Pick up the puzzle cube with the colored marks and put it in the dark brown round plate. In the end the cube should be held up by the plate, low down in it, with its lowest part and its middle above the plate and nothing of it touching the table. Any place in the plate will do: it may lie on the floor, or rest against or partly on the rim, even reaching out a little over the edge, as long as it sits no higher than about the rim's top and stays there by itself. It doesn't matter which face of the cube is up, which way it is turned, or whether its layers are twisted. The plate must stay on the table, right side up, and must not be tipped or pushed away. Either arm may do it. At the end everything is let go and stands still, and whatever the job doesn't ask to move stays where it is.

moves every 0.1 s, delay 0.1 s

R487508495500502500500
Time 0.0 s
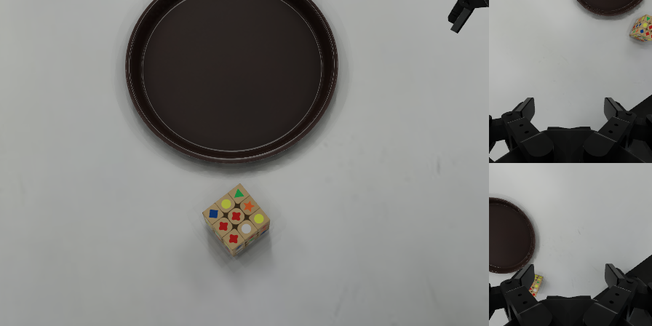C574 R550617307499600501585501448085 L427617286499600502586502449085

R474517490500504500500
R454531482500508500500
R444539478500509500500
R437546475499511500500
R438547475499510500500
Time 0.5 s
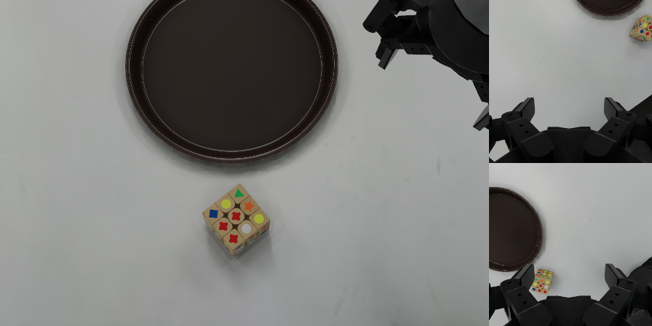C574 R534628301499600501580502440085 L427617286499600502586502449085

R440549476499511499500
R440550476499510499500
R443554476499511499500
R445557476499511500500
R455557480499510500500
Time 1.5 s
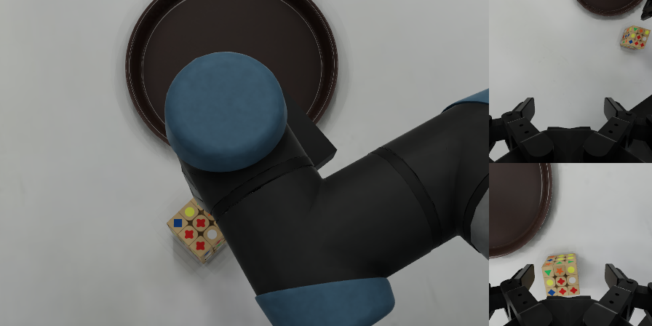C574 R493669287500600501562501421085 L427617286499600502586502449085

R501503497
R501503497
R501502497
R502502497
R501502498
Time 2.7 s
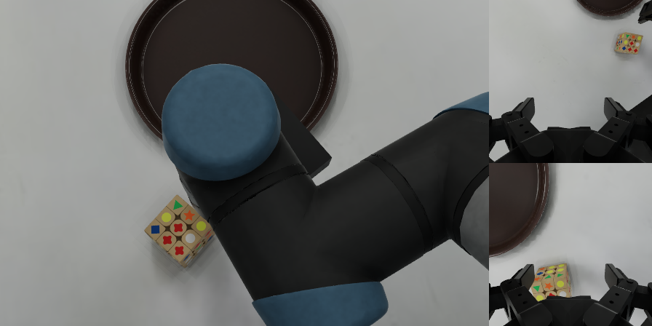C574 R492671285500600500563500422085 L427617286499600502586502449085

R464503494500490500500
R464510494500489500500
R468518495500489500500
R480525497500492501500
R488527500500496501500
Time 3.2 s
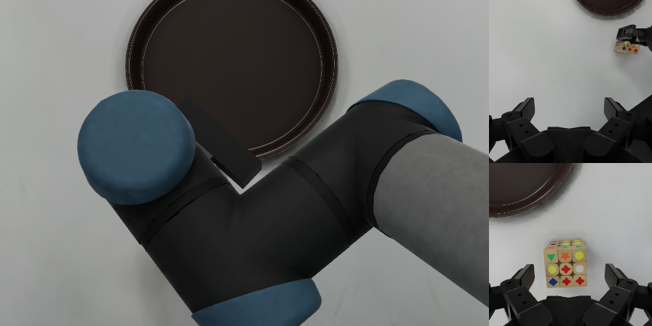C574 R478676282500600500574500433085 L427617286499600502586502449085

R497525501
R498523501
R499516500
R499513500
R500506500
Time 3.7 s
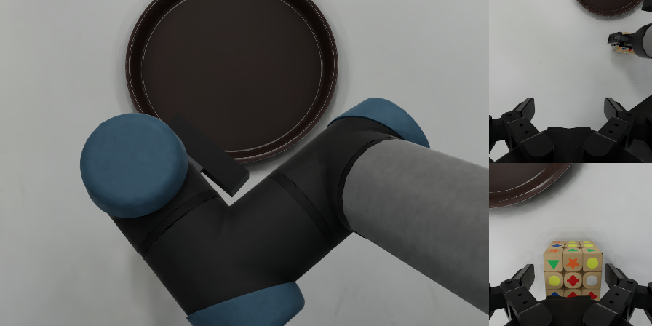C574 R476686282500600500575500434085 L427617286499600502586502449085

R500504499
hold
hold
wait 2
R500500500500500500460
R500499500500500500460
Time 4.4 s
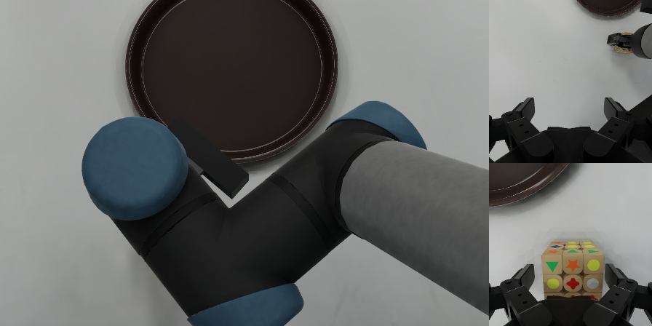C574 R476687282500600500575500434084 L427617286499600502586502449085

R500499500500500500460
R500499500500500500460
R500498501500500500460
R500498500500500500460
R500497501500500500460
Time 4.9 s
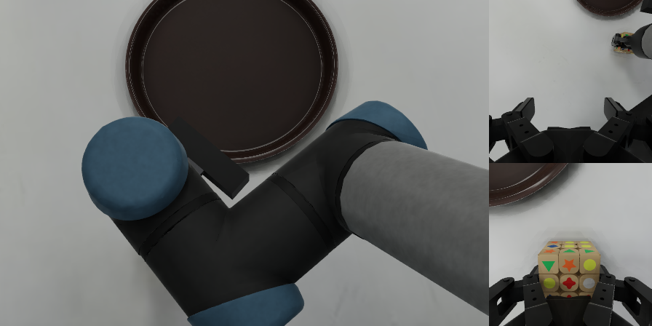C574 R477687282500600500575500434052 L427617286499600502586502449085

R499497501500500500460
R500490502
R500483503
R503469514
R505462524
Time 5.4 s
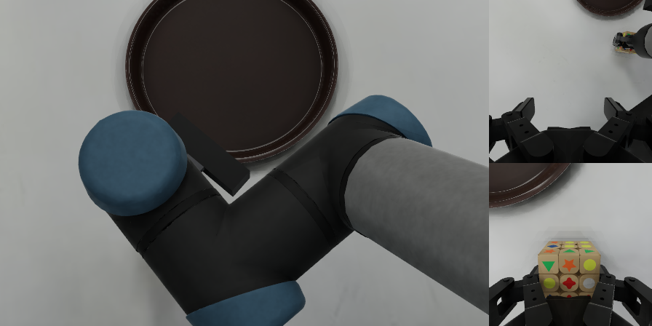C574 R477683282500600499576499434052 L427617286499600502586502449085

R510460545
R514466559
R518477571
R520486573
R520498574
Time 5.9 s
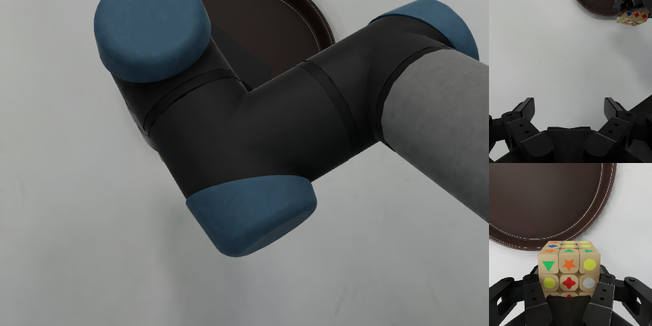C574 R483670304500600499576500434052 L427617286499600502586502449085

R520504574
R518512565
R516515558
R511518539
R507517527
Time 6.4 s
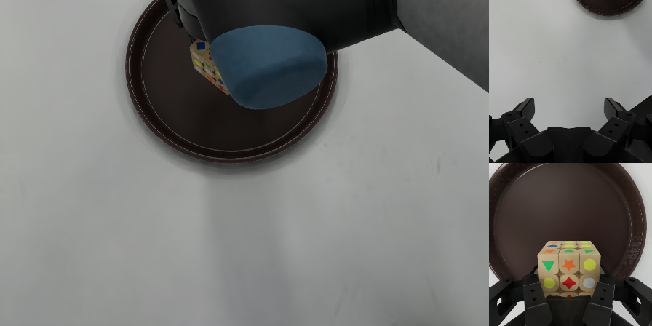C574 R491673333500600499576499434052 L427617286499600502586502449085

R503511511
R501504506
R500499502
R500499502
R500499502
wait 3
R500507501
R501515501
